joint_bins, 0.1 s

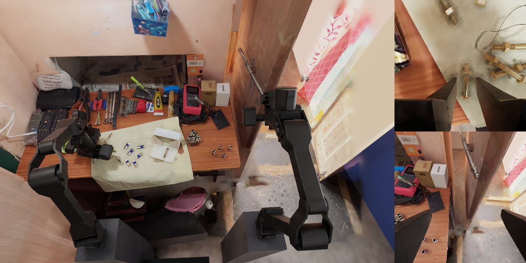R joints 0 69 73 -45 1 -1, 349 -312 281, 76 -2 -66, 0 -100 2, 86. L joints 10 109 70 -51 0 23, 328 366 17, 0 0 -100, -23 -97 0, 23. Camera -141 -42 962, 52 -3 -85, -5 -100 1

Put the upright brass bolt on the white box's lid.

128 128 128 128 128 128 255 128 129 129 127 128 128 53
